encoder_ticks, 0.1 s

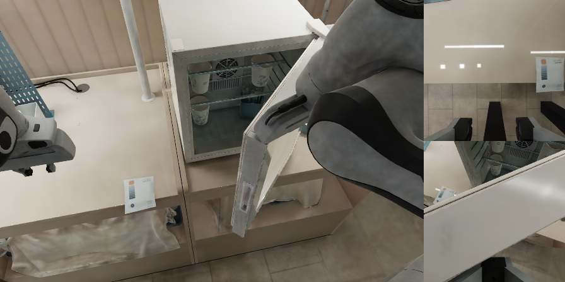R joints 17 -52 2 -156 1 120 44, 319 -226 430, 28 8 -96, 33 -94 2, 0. L joints 2 -10 -2 -144 -1 134 45, 449 334 251, 0 0 -100, 0 -100 0, 39. Camera -3 0 833, 61 -13 -78, -20 -98 0
2242,1451,2068,275,2057,3417,2546,0,2073,1934,2023,412,2042,3571,2560,39

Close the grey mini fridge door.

2257,1554,2101,356,2076,3453,2590,0,2073,1934,2023,412,2042,3571,2560,40
